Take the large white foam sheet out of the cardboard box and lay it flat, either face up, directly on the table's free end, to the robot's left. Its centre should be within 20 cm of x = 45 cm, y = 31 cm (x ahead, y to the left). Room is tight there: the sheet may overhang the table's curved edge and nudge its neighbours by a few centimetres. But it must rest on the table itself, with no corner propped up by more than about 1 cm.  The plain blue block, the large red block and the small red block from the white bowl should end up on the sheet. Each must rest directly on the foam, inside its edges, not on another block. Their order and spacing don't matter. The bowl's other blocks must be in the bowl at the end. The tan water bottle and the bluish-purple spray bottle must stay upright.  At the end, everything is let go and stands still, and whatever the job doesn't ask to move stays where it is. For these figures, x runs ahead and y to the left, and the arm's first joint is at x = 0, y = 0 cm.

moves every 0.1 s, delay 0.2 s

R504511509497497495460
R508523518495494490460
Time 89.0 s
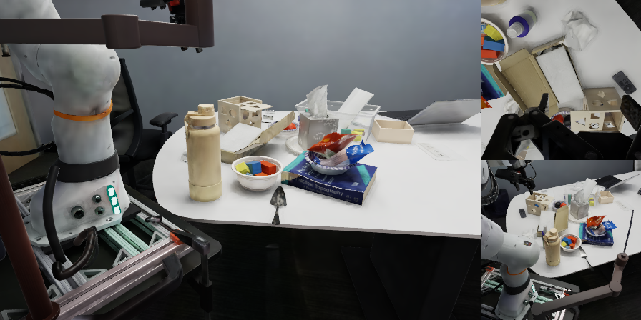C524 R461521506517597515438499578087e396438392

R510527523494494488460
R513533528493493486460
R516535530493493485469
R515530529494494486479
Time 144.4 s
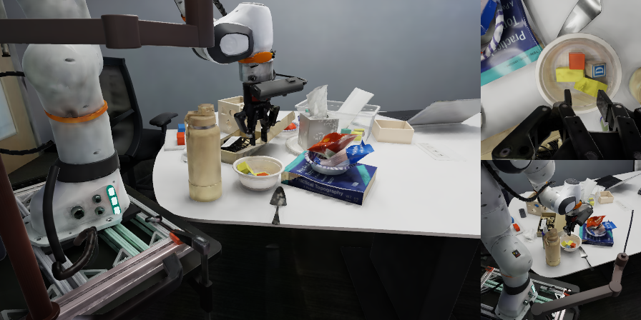C524 R513578454506600506414508449036e430436414

R504523493
R504522494
R504519495
R505515495
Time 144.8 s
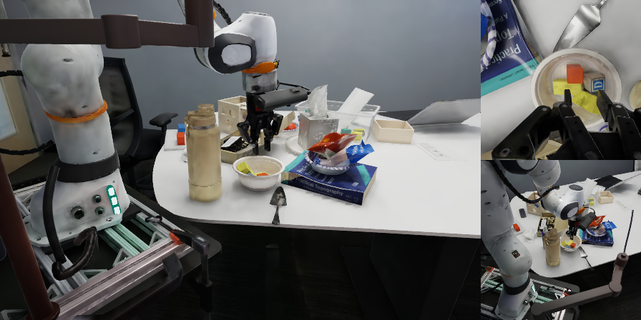C524 R514584451506600506414508449036e435437415

R505513495
R506512495
R505512495
R505511495
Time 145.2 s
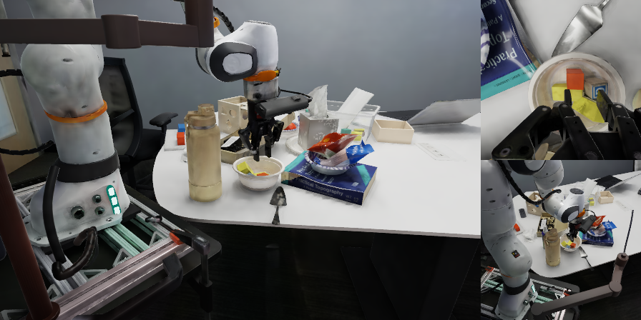C524 R515587451506600506414508449036e439438416

R504508496
R503506496
R502504497
R502502497
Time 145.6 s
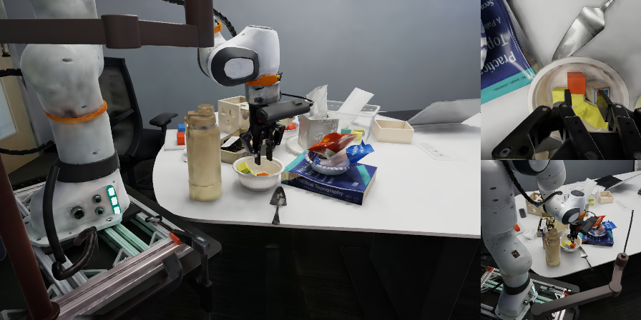C524 R516589450505600506414508449036e441439416

R501502497
R501502496
R501502497
R500502499
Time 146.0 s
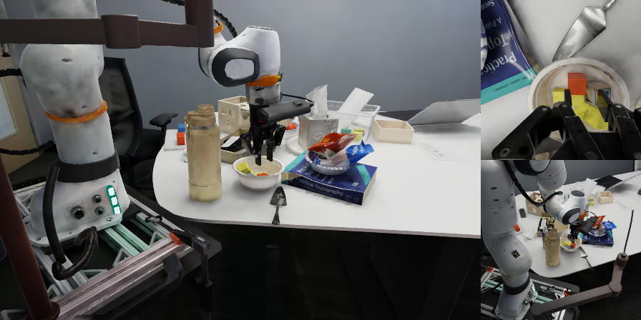C524 R516590450505600506415508448036e442439416

hold
R499500503
R499500503
hold
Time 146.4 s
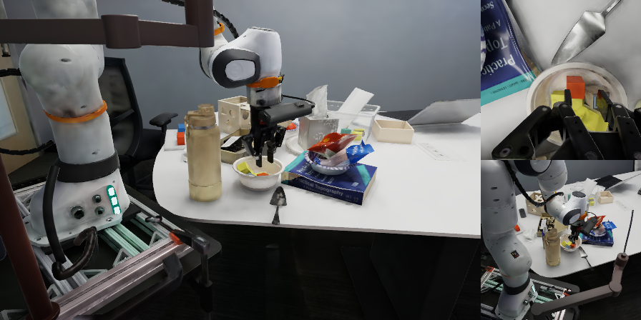C524 R516590449505600506415508447036e442439416

hold
hold
hold
hold
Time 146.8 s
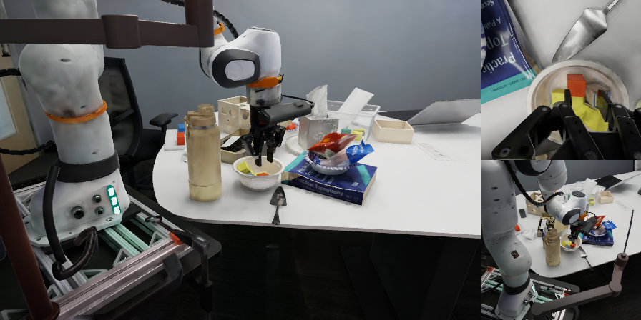C524 R516590450505600507415508447036e443440416

R504507499505499505500
R507515498510498510500
R507523499509498510500
R506526501506498508500
R502526505503498506500
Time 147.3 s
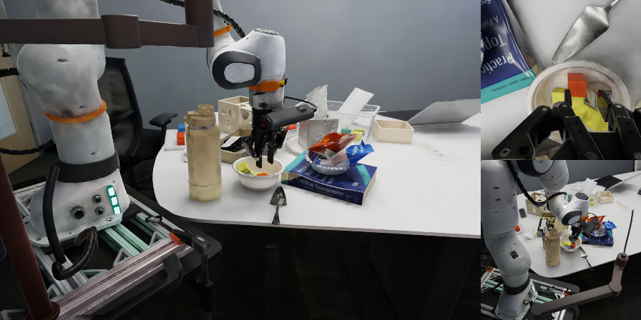C524 R518593449500599514415507447036e447441416

R498522508502498504500
R499516507501499503500
R500512505
R501510503
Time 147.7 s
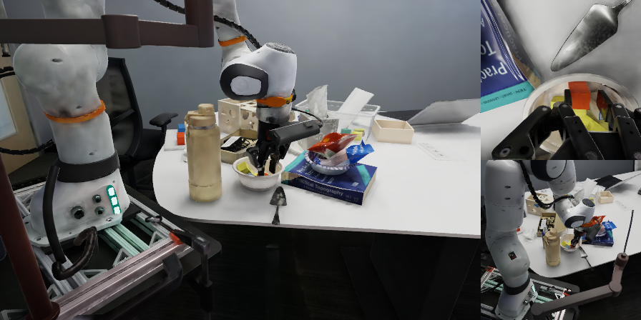C524 R517600450495599516416505446036e453444416

R500509503
R500510503
R500510503
R500507502
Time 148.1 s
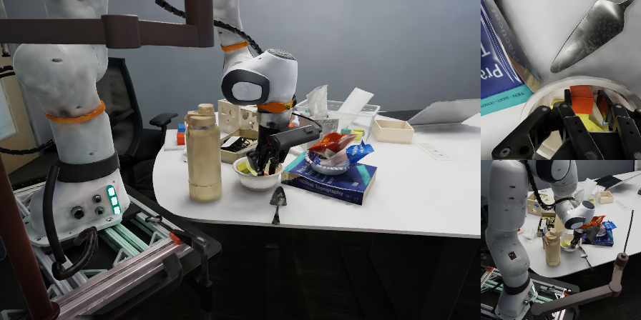C524 R517602450495599516416504447036e456446417

R500504501
R501502501
hold
hold
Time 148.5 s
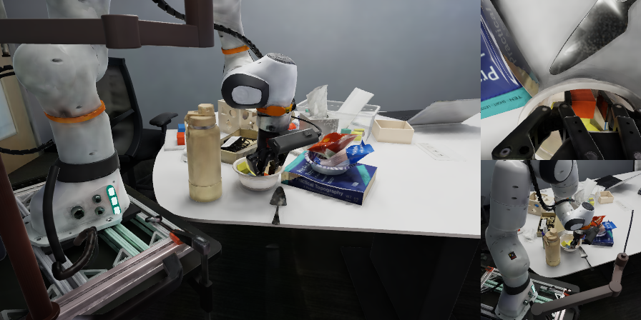C524 R517604451495599516416504447036e458447417

hold
hold
hold
R499500501500500500464
R499500501500500500464
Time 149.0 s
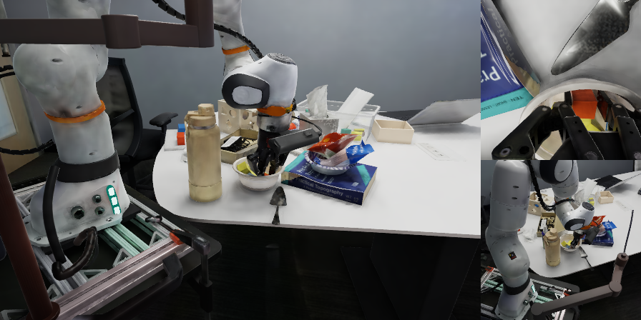C524 R518604451495598516416504446036e458447417

R499500502500500500467
R499500502500500500472
R499500502500500500472
R499499502500500500472
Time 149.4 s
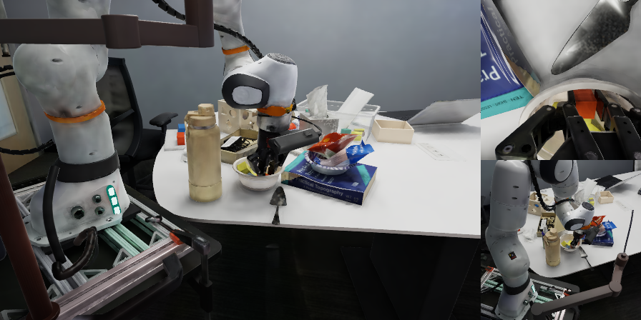C524 R518604451495598517416504446028e457447417

R499493501
R499487501
R497467502
R493448502
R489431503
R484422503
R475423510499503501490
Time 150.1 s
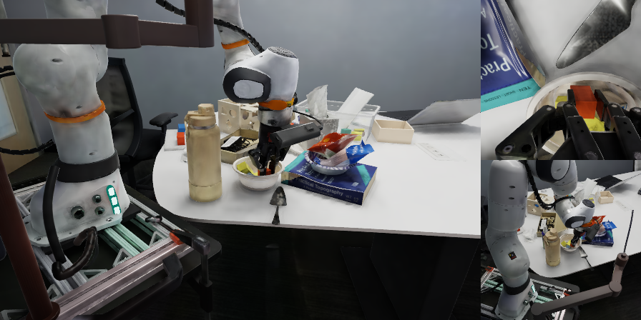C524 R519596453495598518416505445028e451444416

R467428517498504501490
R462446525497505501490
R461463530497505501490
R461476531497506501490
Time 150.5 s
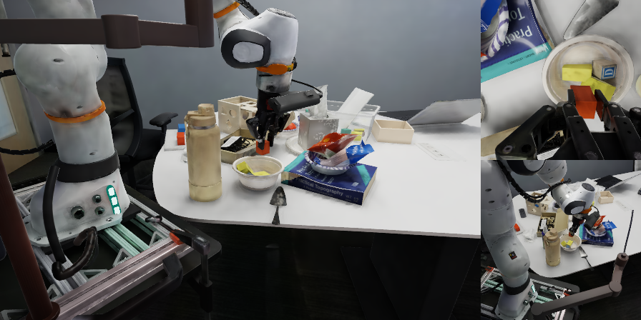C524 R515576460495598519416506446028e435437415

R470486520497506501490
R472491521498506501490
R473492523498507502490
R471492530499507502490
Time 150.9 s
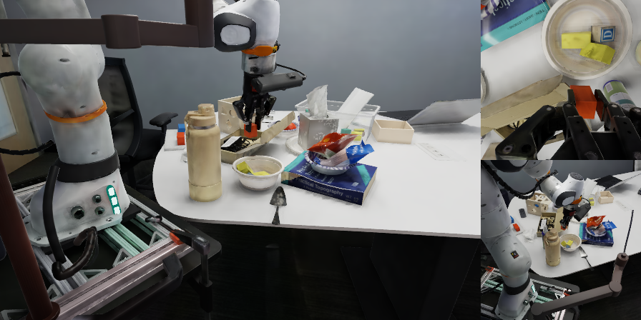C524 R506571471495598518414505449028e426436416

R475493525499506501490
R475492527499507501490
R476492528499507500490
R475492533499508500490
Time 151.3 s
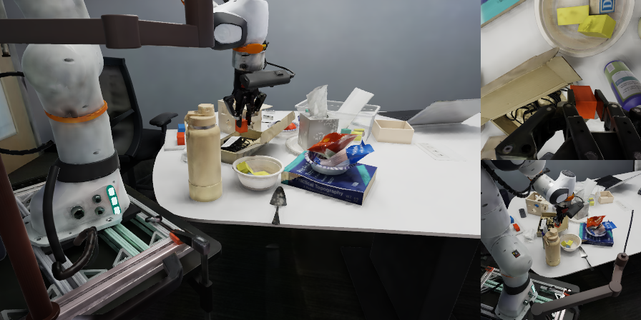C524 R499570481494598518412503452028e424435417

R480493527499507499490
R479494529499507499490
R478496530499507500490
R476497534499507500490
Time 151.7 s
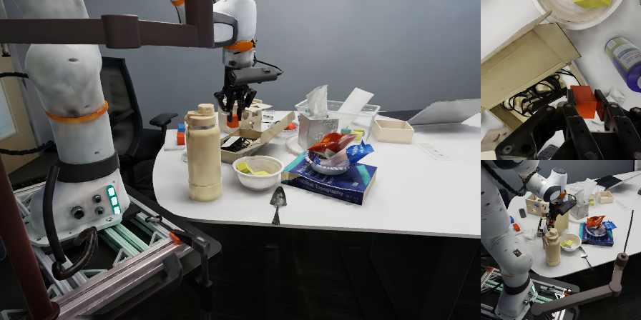C524 R492569490494598518411503455028e422435418

R480498528499506500490
R480501529499506500490
R479504530499507500490
R477507534498507500490
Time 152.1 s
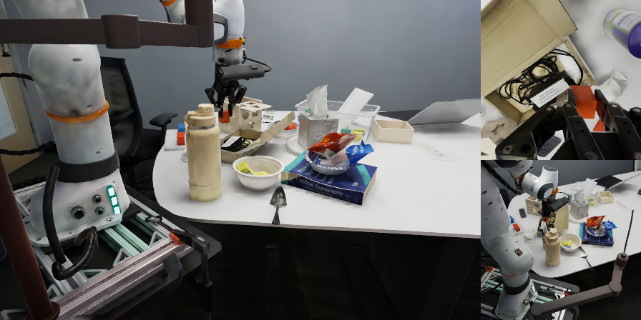C524 R485568499495598518409503459028e422436420

R481506528498506500490
R480508529498506500490
R479509530499506500490
R475511533499506500490
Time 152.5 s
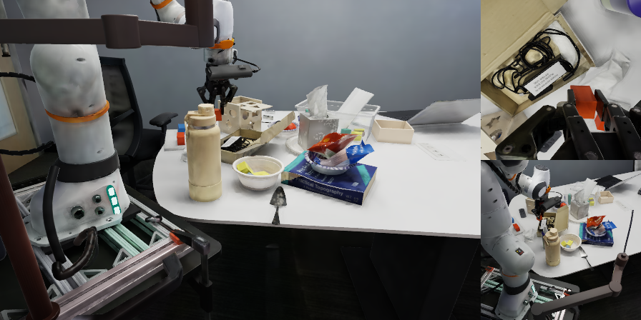C524 R477570510495598518407502463028e424436422

R479509527499505500490
R478510527499505500490
R478512529499506500490
R474514532499506500490
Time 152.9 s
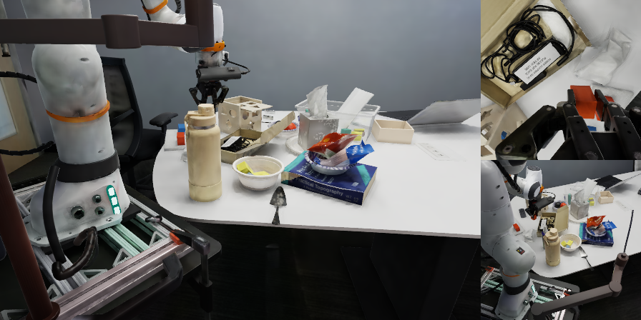C524 R470572517495598518406502466028e427437425

R478512527499506500490
R477513528499506501490
R477513529499506500490
R474514532499506500490
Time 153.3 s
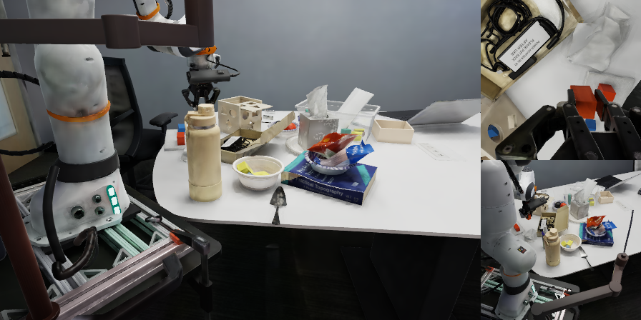C524 R462576526496598518405501470028e431439430

R479512527499505500490
R479514527499505500490
R479514529499506500490
R477516532499507500490
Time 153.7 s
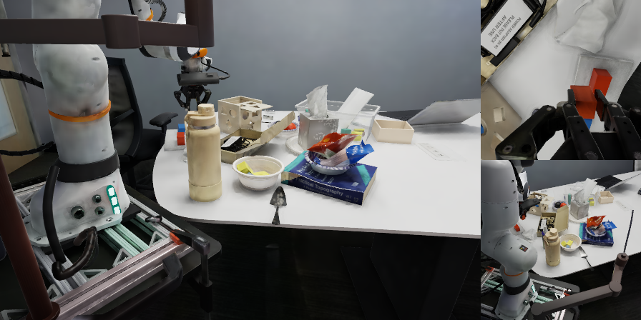C524 R453579534495598518404500473028e435442435

R481514527499506500490
R481516527499505499490
R481518528499505499490
R479520531499506499490
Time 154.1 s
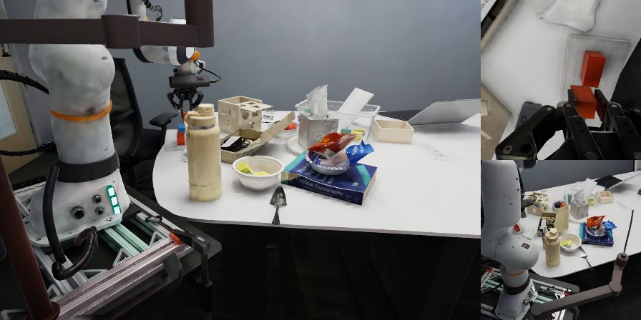C524 R445583543495598518403499476028e437446442

R485516524499505499490
R491521518499504499490
R497524513500504498490
R500526510500504498490
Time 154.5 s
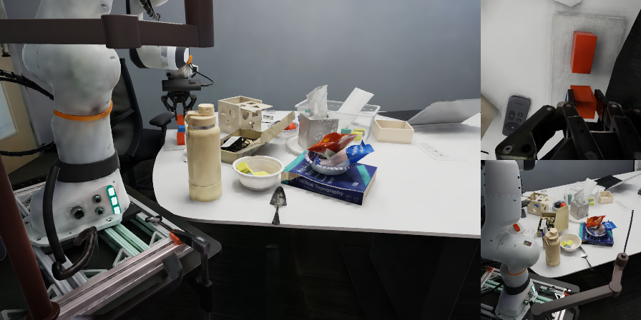C524 R437588550495598518402498479028e438451450

R501522507499503498490
R502520505499502498490
R504516504500502498490
R506514503500502498490
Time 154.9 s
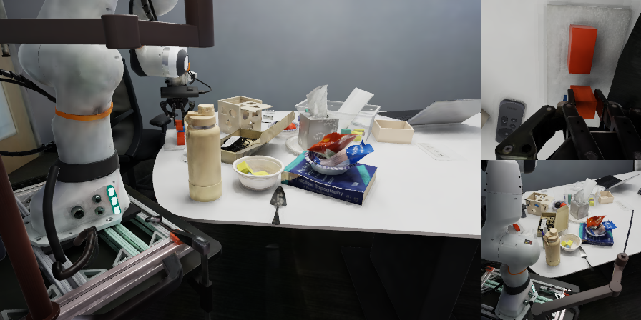C524 R436594552494598517402498480028e439454454

R506513501500502497490
R505512501499502497490
R504511501499502497490
R504510501500502498490
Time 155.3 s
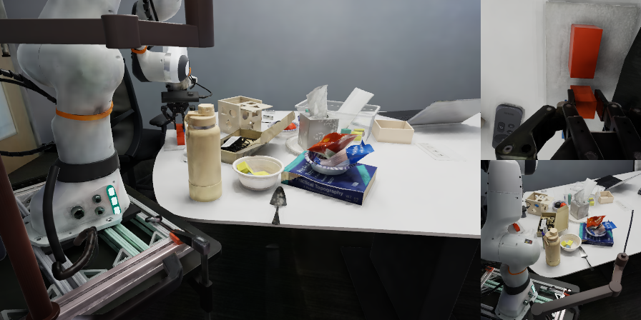C524 R436598552495598518402498481028e440457457

R505508501
R506506500500502498490
R506504500499502497490
R505502500499502497490
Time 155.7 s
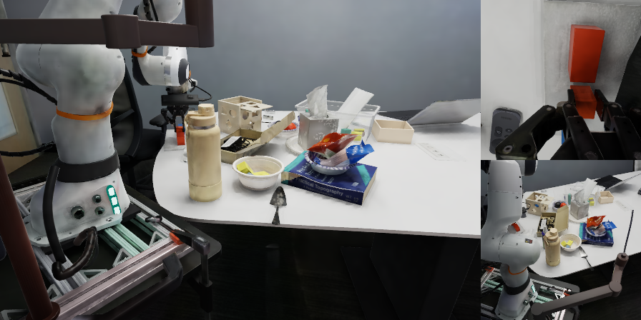C524 R436600552494598518402498481028e440458458

R505501500500502497490
R504500499
R505500499
R504500499
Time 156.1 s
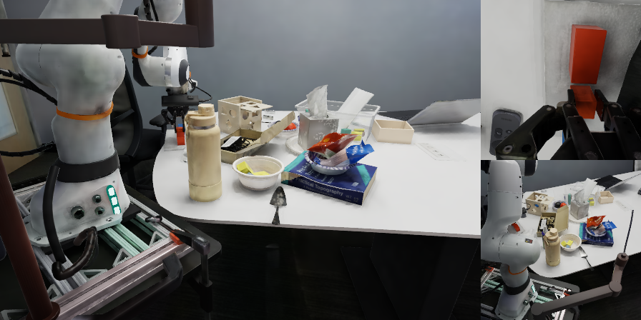C524 R436601553496598518402499482028e440458458

R503499499
hold
hold
hold
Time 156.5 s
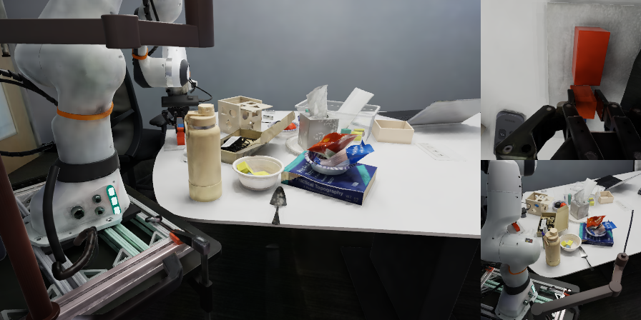C524 R437601553497598518402500483028e440458459

hold
hold
hold
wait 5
R499500498
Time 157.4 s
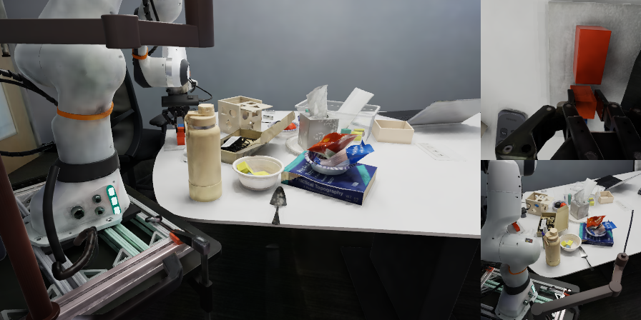C524 R437601553497598518401500483028e439458458

R499501498
R499500498499500500516
R499500498499500500516
R500499498499500500516
R500499498499500500509
R500492497
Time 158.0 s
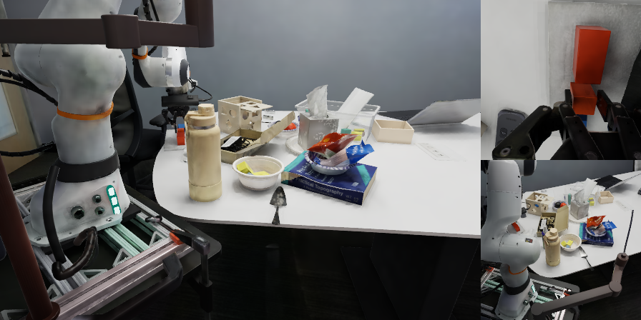C524 R437601553497598518402500483044e439458458

R500484497
R500467496498500500540
R499453494497500501540
R499440491493500500540
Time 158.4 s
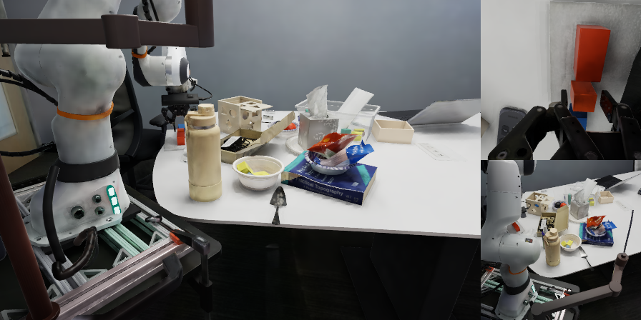C524 R437596553498598518401501483052e438455455

R500433487489499500530
R500429485486498499520
R499428486485498499511
R499449492489498500500
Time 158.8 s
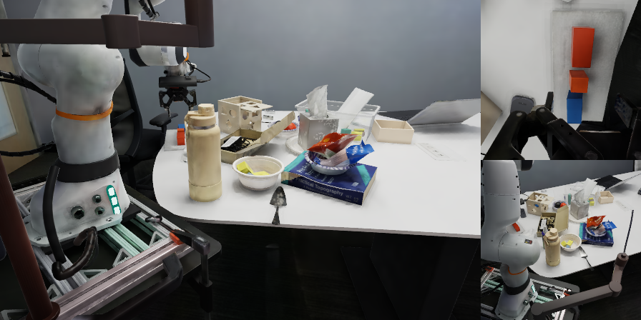C524 R438580550500600509401502485086e434449448

R498472497494497502500
R497492500497497504500
R497503501498497504500
R497504502498498504500
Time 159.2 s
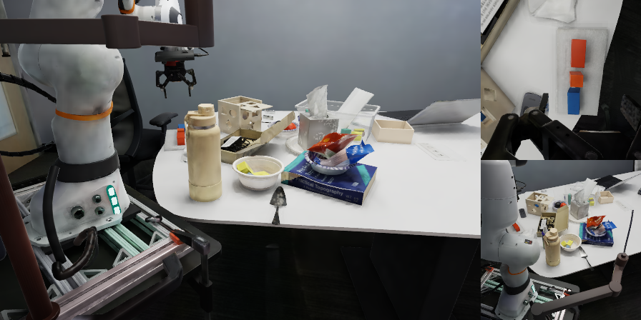C524 R438566547504600501401504484087e430444442

R497504503499498504500
R497503504499498504500
R498502505499499503500
R498501505
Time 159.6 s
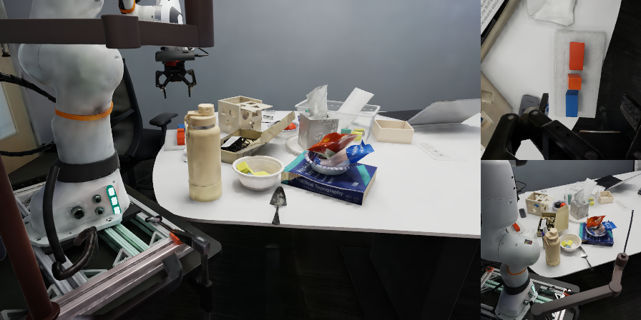C524 R438567547501600500402501483087e430444442

R498500504
R499500502
hold
hold
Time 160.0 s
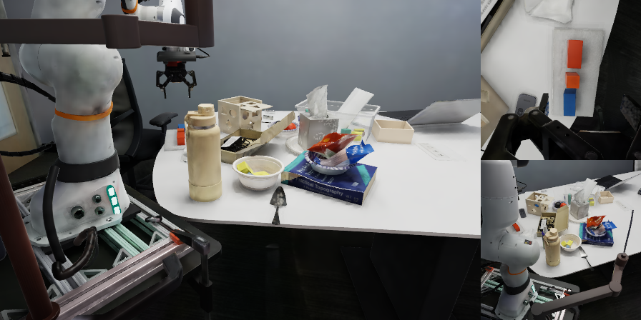C524 R437567548500600499402500482087e431445443

hold
hold
hold
hold
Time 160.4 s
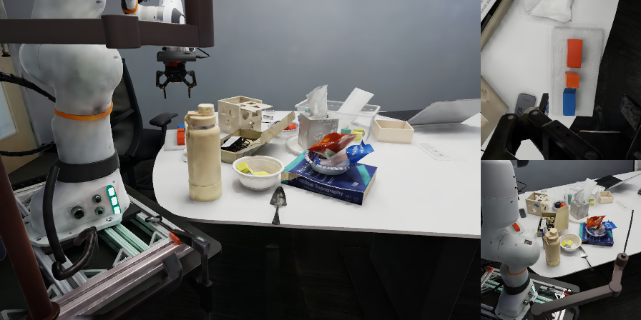C524 R437567548500600499402500482087e431445444

hold
hold
hold
hold
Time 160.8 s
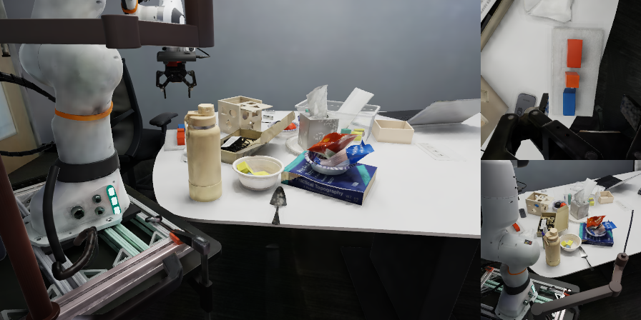C524 R437567548500600499402500482087e431445444

hold
hold
hold
hold
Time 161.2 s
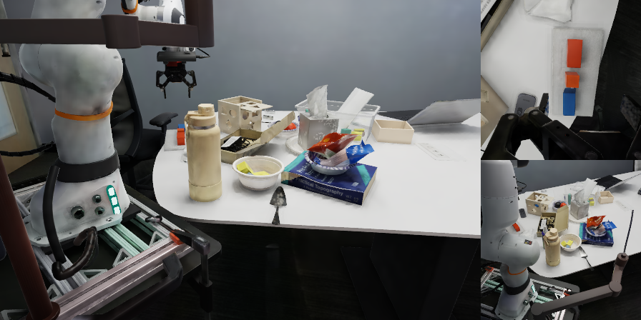C524 R437567548500600499402500482087e431445444

done
